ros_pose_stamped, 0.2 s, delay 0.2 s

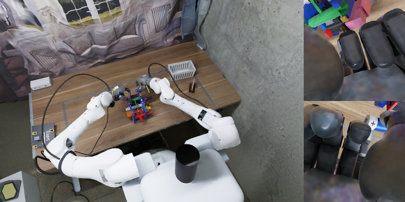R 608 -30 137, 3 18 -98, -98 20 0, 13, tips -45 -154 229, -44 -176 229, -8 -128 156, 13 -124 144, 20 -139 139. L 552 51 151, -25 -44 -86, 96 -2 -26, 62, tips -62 138 228, -60 209 227, -16 144 139, 0 148 130, 17 150 127. Camera -195 170 1238, 52 -19 -83, -34 -94 0
right_pose: {position: {x: 0.6083, y: -0.0300, z: 0.1371}, orientation: {x: -0.631, y: 0.770, z: 0.059, w: 0.070}}
right_gripper: {position: 0.0130}
right_thumb: {thumb_x: -0.0449, thumb_y: -0.1541, thumb_z: 0.2288}
right_index: {index_x: -0.0439, index_y: -0.1761, index_z: 0.2287}
right_middle: {middle_x: -0.0081, middle_y: -0.1280, middle_z: 0.1561}
right_ring: {ring_x: 0.0127, ring_y: -0.1242, ring_z: 0.1441}
right_little: {little_x: 0.0202, little_y: -0.1393, little_z: 0.1391}
left_pose: {position: {x: 0.5524, y: 0.0509, z: 0.1508}, orientation: {x: 0.670, y: 0.695, z: -0.252, w: 0.066}}
left_gripper: {position: 0.0616}
left_thumb: {thumb_x: -0.0621, thumb_y: 0.1377, thumb_z: 0.2276}
left_index: {index_x: -0.0603, index_y: 0.2089, index_z: 0.2269}
left_middle: {middle_x: -0.0164, middle_y: 0.1437, middle_z: 0.1387}
left_ring: {ring_x: 0.0004, ring_y: 0.1479, ring_z: 0.1297}
left_little: {little_x: 0.0173, little_y: 0.1503, little_z: 0.1265}

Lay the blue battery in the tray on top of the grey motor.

right_pose: {position: {x: 0.5994, y: -0.0029, z: 0.1275}, orientation: {x: -0.631, y: 0.770, z: 0.059, w: 0.070}}
right_gripper: {position: 0.0000}
right_thumb: {thumb_x: -0.0450, thumb_y: -0.1539, thumb_z: 0.2289}
right_middle: {middle_x: -0.0081, middle_y: -0.1280, middle_z: 0.1559}
left_pose: {position: {x: 0.5670, y: 0.0506, z: 0.1578}, orientation: {x: 0.584, y: 0.746, z: -0.320, w: -0.006}}
left_gripper: {position: 0.0950}
left_thumb: {thumb_x: -0.0698, thumb_y: 0.1230, thumb_z: 0.2260}
left_index: {index_x: -0.0695, index_y: 0.2297, index_z: 0.2222}
left_ring: {ring_x: 0.0004, ring_y: 0.1479, ring_z: 0.1298}
left_little: {little_x: 0.0173, little_y: 0.1503, little_z: 0.1266}
